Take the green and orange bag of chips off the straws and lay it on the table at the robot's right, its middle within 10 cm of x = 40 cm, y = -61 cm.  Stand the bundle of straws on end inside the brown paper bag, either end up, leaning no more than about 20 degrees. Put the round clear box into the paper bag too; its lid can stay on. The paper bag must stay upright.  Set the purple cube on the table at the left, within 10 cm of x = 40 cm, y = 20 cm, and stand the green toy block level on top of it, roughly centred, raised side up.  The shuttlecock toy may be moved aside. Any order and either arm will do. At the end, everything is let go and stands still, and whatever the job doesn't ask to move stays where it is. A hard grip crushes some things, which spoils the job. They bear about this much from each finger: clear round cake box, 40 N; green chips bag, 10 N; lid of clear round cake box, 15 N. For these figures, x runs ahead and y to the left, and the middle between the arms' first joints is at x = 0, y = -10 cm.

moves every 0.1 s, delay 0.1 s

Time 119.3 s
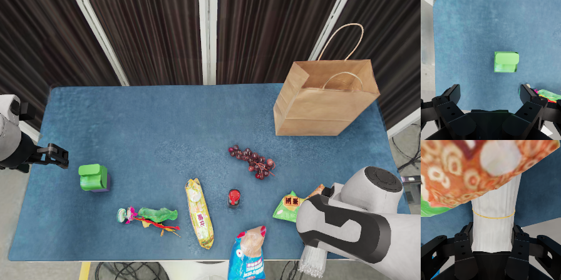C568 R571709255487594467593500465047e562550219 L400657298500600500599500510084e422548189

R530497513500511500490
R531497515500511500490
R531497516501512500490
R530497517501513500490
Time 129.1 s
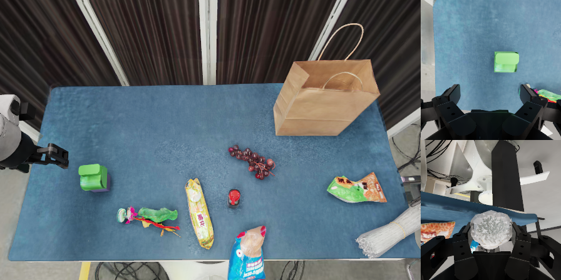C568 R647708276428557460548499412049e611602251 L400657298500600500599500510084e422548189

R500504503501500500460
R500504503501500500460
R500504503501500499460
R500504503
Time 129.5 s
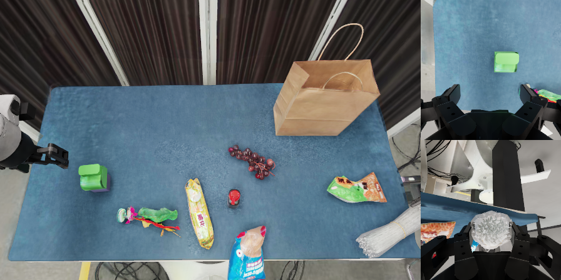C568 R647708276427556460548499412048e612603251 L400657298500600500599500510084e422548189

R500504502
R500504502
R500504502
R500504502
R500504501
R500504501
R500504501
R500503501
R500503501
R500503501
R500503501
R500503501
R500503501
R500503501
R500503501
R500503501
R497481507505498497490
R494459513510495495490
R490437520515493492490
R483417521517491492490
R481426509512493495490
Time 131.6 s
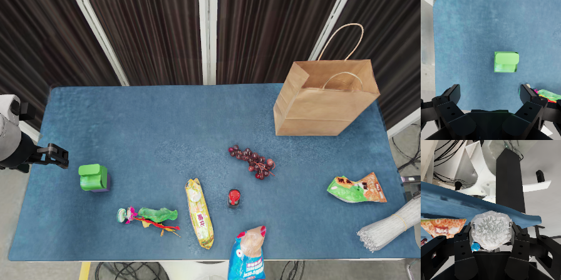C568 R648703283432564464551505414048e609598250 L400657298500600500599500510084e422548189

R476424506512493495490
R474427504514491494490
R472425509516489492490
R468421514518488491490
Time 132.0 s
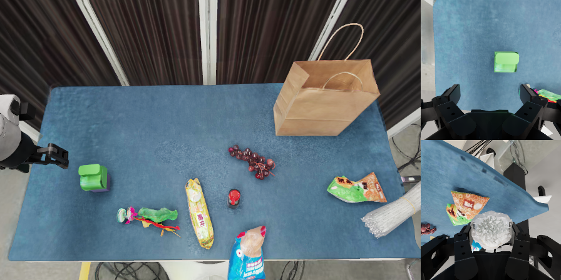C568 R645684292440574471557514419048e600581246 L400657298500600500599500510084e422548189

R466418516519487490490
R465419516519487490490
R465422515519487489490
R466425514519487489490
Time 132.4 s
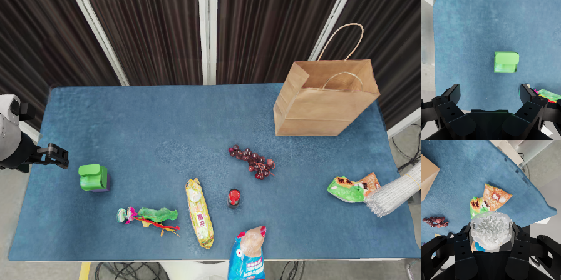C568 R638662305451585482566523429048e589567238 L400657298500600500599500510084e422548189

R467428514519487489490
R467429514519487489490
R468430515519487489490
R469431516520487489490
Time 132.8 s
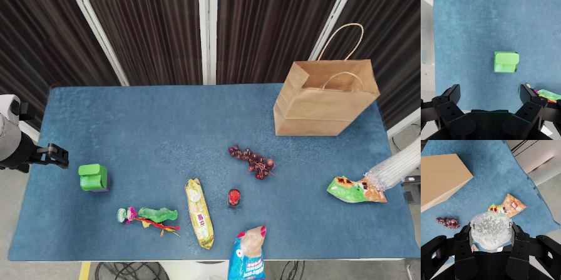C568 R632644316461592495575528440048e581558230 L400657298500600500599500510084e422548189

R469432516520487489490
R469433517520487490490
R469433517519487490490
R470434518519487490490
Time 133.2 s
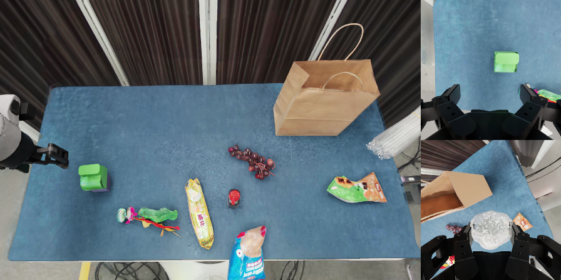C568 R625623328473595512585530456048e573553222 L400657298500600500599500510084e422548189

R469435520519487489490
R469436522520487489490
R467448520517488490490
R466460516515489491490
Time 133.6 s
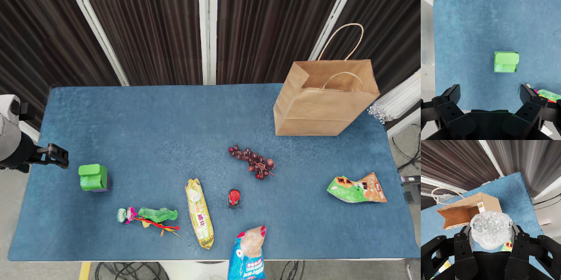C568 R616601341482593533592528473048e567550216 L400657298500600500599500510084e422548189

R465470514513490491490
R473482506509492493490
R470489503508492494490
R466493503508492494490
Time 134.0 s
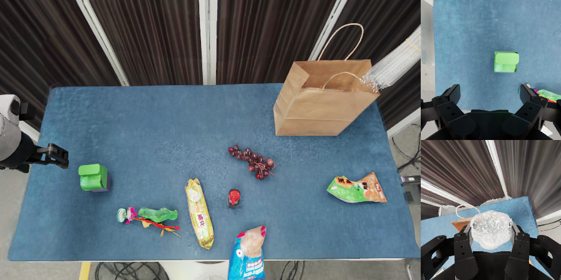C568 R607591350486588545596523484048e564549214 L400657298500600500599500510084e422548189

R461494505509492493490
R466496500507493494490
R462499497506494494490
R460501495506494495490
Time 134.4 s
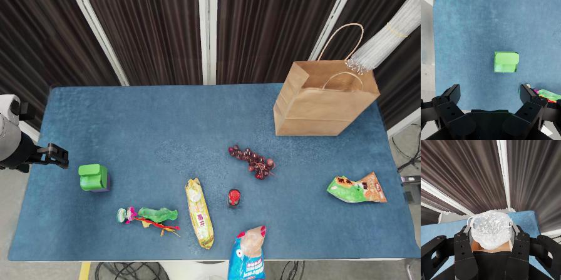C568 R598589358488584553598520491048e562549213 L400657298500600500599500510084e422548189

R458502495505495495490
R464502492504495495490
R467504487502497496490
R473505484500498497490
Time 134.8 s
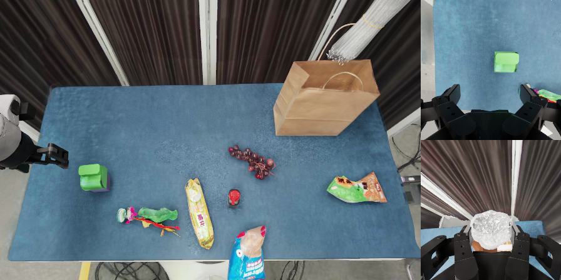C568 R586590363488581558598517497048e560548212 L400657298500600500599500510084e422548189

R477506481
R480506481
R483505481498501498490
R486504481498501497490
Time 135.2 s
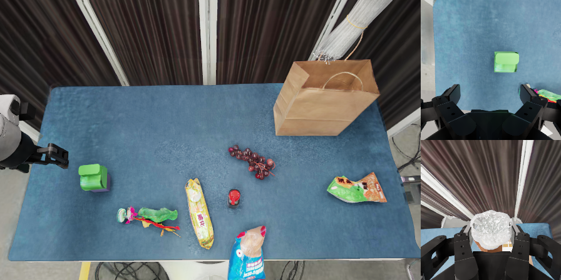C568 R579591363487580559598517499048e559548211 L400657298500600500599500510084e422548189

R488504481498501497490
R489503481498500497490
R490503481498500497490
R490503481498501497490
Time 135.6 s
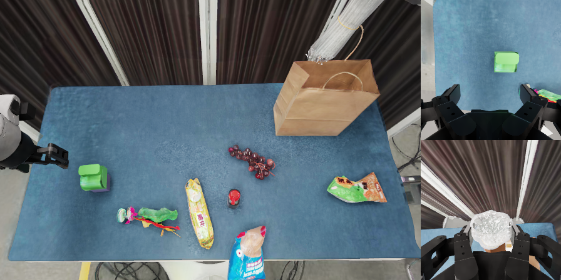C568 R576592364486580559598518499048e559548211 L400657298500600500599500510084e422548189

R493503480498501497490
R495502480498501496490
R498502480498500496490
R499501480498500496490
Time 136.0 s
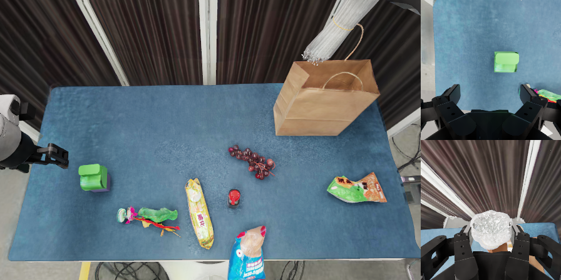C568 R574592364486580559598518499048e558548211 L400657298500600500599500510084e422548189

R499501480498500497490
R499501480498500497490
R499500482498500497490
R499500486
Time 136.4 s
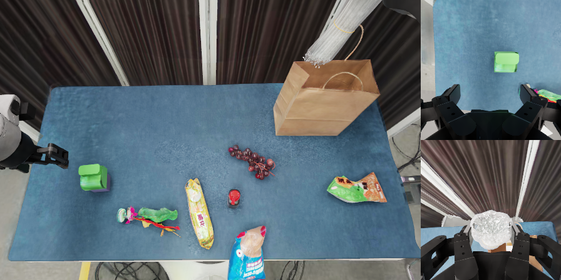C568 R574593362488580558599516499048e558548209 L400657298500600500599500510084e422548189

R500500491
R500501496
R501502499
R501502501
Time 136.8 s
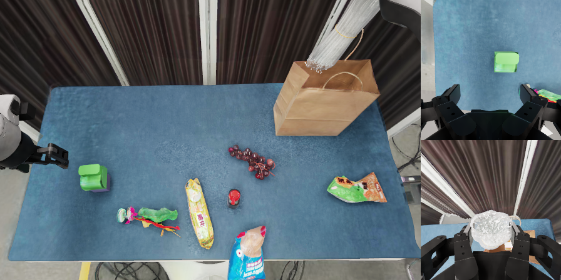C568 R573592358490581558599514498048e557547206 L400657298500600500599500510084e422548189

R501501502
R500500503
R500500503
R500499503
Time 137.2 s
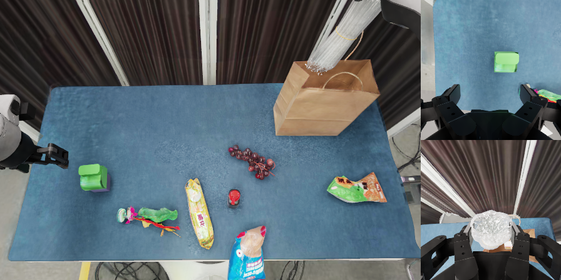C568 R573593358489581557599514498048e557547206 L400657298500600500599500510084e422548189

R500499504
R500499504
R500499504
R500514504
R499529503
R498543502
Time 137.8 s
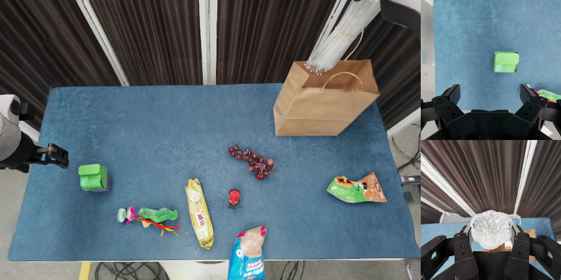C568 R573594358489582557599515498048e557547206 L400657298500600500599500510084e422548189

R498537502
R498539501
R497540500503500500490
R497544498504500500490
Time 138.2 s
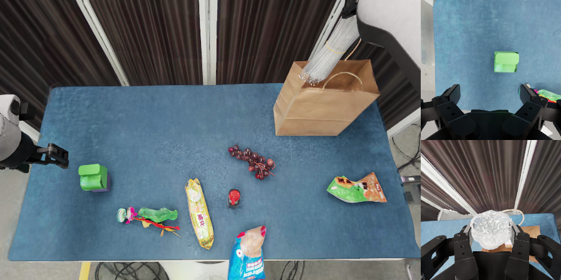C568 R573605359489583555599515497048e558548209 L400657298500600500599500510084e422548189

R498537498504499500490
R498539497503499500490
R499540497503499500490
R498545498504499500490
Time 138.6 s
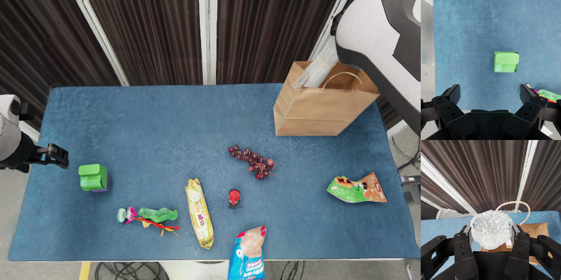C568 R571617359489583555599515497048e558548211 L400657298500600500599500510084e422548189

R499537498504500499490
R500539498503500499490
R500541497503500499490
R500545497503500499490
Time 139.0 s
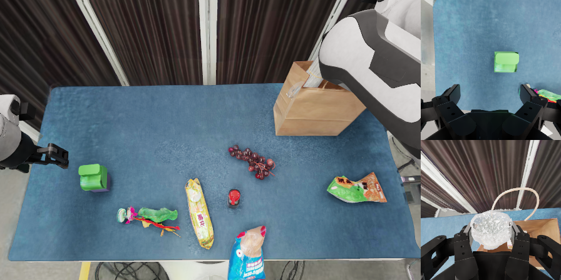C568 R570629360488582555599516497048e558549215 L400657298500600500599500510084e422548189

R501537497503500499490
R501539497503500498490
R502541498503500498490
R502543497503500498490
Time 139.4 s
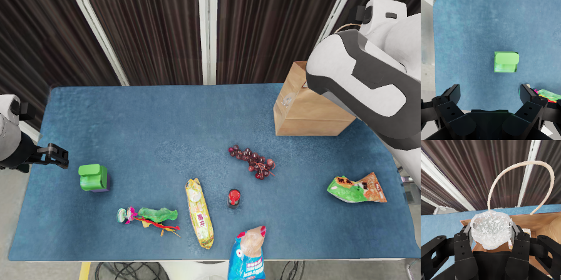C568 R569641360488582555599516497048e559550220 L400657298500600500599500510084e422548189

R502537497503500498490
R503534497503500498490
R503528497503500498490
R504524497502500498490
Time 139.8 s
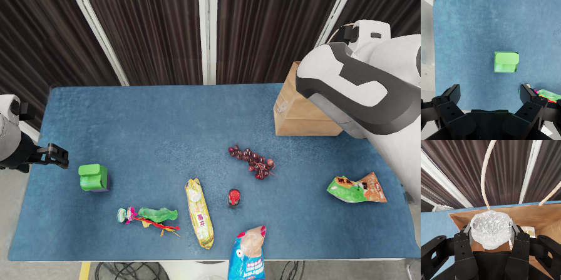C568 R569652360487582556599517498048e559552225 L400657298500600500599500510084e422548189

R505521496502501498490
R506518496502501498490
R506515496502501498490
R506513496502501498490
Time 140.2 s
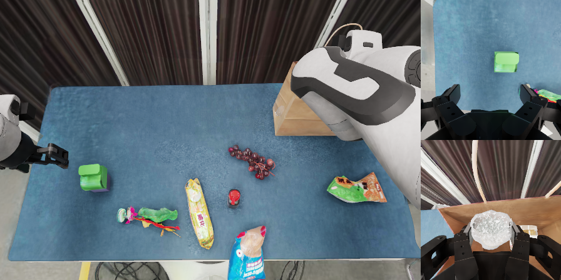C568 R568658360487582556599517498048e559553229 L400657298500600500599500510084e422548189

R507512496502501498490
R507512497503501498490
R507512497502501498490
R507509497502501498490
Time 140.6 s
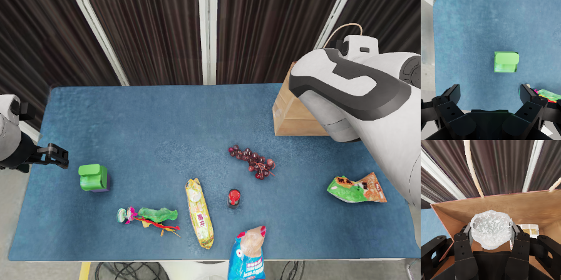C568 R568661360487582556599517499048e559554230 L400657298500600500599500510084e422548189

R507506497502501497490
R508503498502501497490
R508501498502501498490
R508501497502501498490
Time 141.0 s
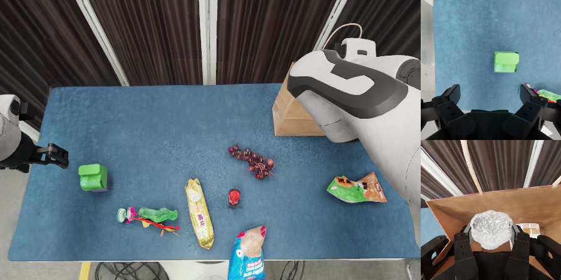C568 R568663359487582556599517499048e560555231 L400657298500600500599500510084e422548189

R508501497502501498490
R507502497
R505502496
R502502496
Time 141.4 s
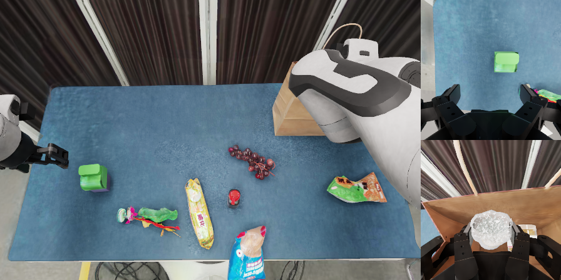C568 R570662360488581557599516498048e560555231 L400657298500600500599500510084e422548189

R500501497
R499501498
R499500498
hold
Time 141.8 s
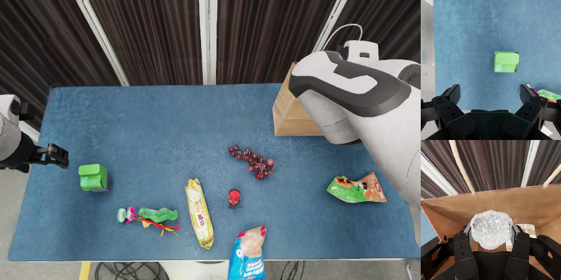C568 R570663359489581557599515498048e560555232 L400657298500600500599500510084e422548189

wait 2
R500499499500500500514
R500499499500500500513
R500499499500500500513
R500499499500500500507
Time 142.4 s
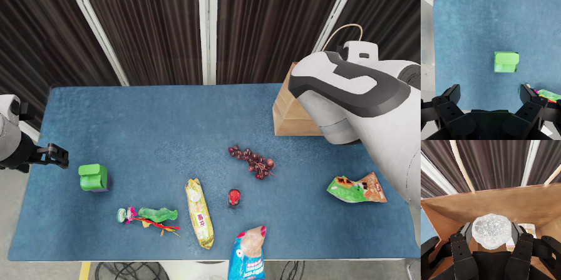C568 R570663359489581557599515498058e560555231 L400657298500600500599500510084e422548189

hold
hold
hold
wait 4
R500478497
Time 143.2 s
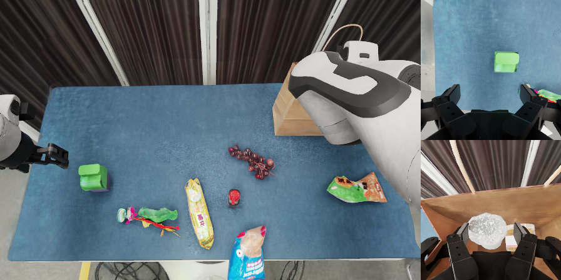C568 R570663359489581557599515498062e560555231 L400657298500600500599500510084e422548189

R501457495
R503437491497502500523
R503426486494503501523
R507433481488508500519
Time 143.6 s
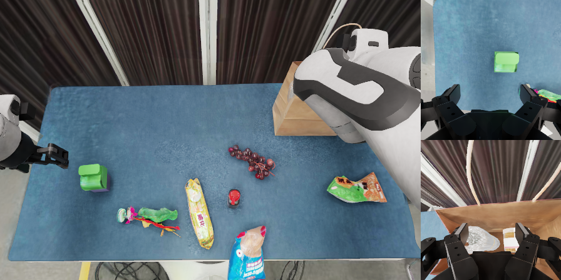C568 R571655359490581558599513499066e560553227 L400657298500600500599500510084e422548189

R510444479483511500510
R514457481479514499500
R517465486478515499500
R521470490477516498500
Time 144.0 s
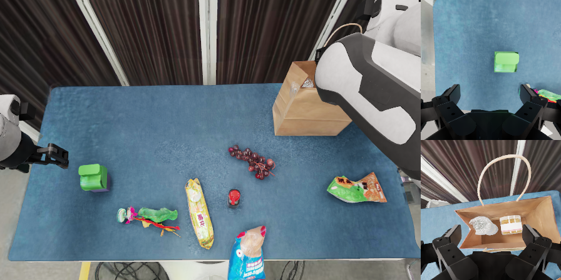C568 R573634352495589545599512488085e558548213 L400657298500600500599500510084e422548189

R523471493477517497500
R524471495477517497500
R524471497477516497500
R520482504483512497500
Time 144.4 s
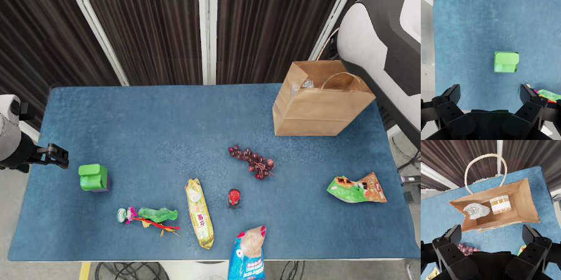C568 R577624346501597525596506473085e558548213 L400657298500600500599500510084e422548189

R516492510489508497500
R513502512494506497500
R511505510495504498500
R509505508496504498500
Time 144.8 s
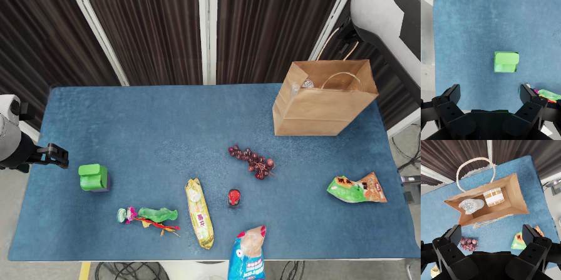C568 R579619346503599516594503467085e559549217 L400657298500600500599500510084e422548189

R509502507497503498500
R507500507498503498500
R505499506
R502499503
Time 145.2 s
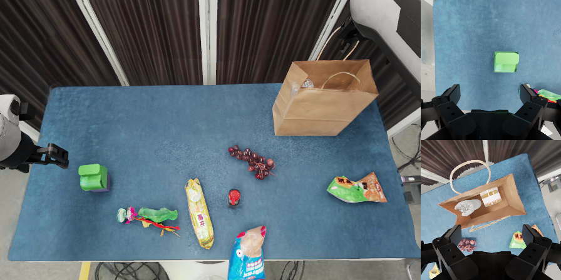C568 R581621347505599513593500464085e560550220 L400657298500600500599500510084e422548189

hold
hold
R498499499
R498500498
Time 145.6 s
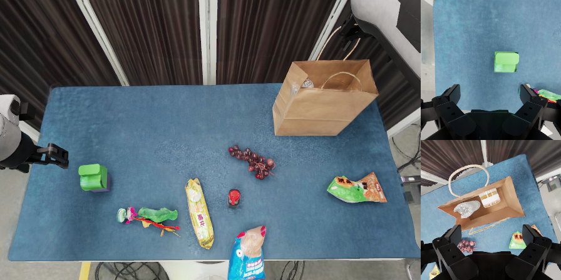C568 R582621348505599512593500463085e560551221 L400657298500600500599500510084e422548189

R499500498
R499500498
hold
hold
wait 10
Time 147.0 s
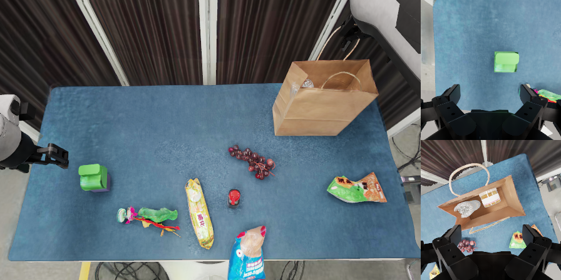C568 R581621348505599512593500464085e560551221 L400657298500600500599500510084e422548189

hold
hold
hold
hold
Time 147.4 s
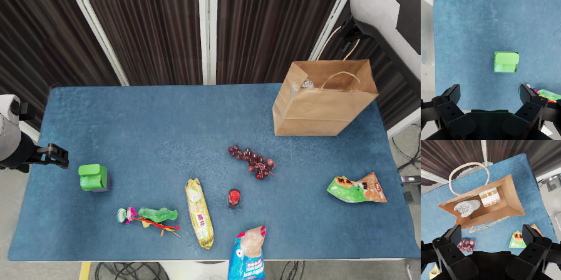C568 R581621347505599512593500464085e560550221 L400657298500600500599500510084e422548189

done
